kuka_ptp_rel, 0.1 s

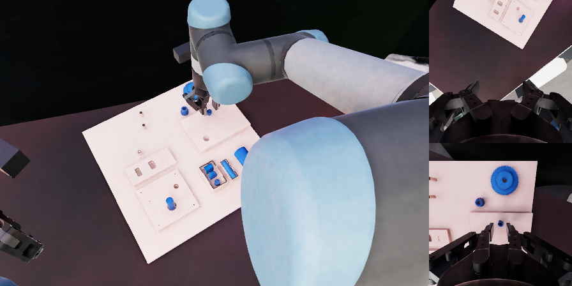R joints -179 -60 95 -125 -90 -17, 629 -101 61, 0 1 -100, 32 -95 -1, 27. L joints -204 -116 117 -89 -91 19, 328 248 289, -3 0 -100, -68 -74 2, 85. Camera 154 2 753, 47 -11 -88, -23 -97 0

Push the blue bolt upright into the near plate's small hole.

R: PTP_REL {A1 0.00, A2 0.12, A3 0.02, A4 -0.14, A5 0.00, A6 0.00}
R: GRIP(26.6)
